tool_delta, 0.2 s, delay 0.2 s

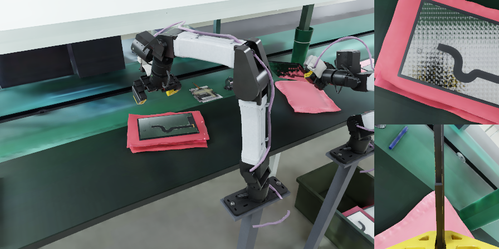R 494 518 1066, -42 32 85, 54 -67 51, 3. L -108 486 836, -22 90 38, 86 -1 51, 94. Camera 693, 0 59 81, 100 0 0

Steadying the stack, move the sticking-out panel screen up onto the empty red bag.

R468526498489475463497 L500500500500500500501
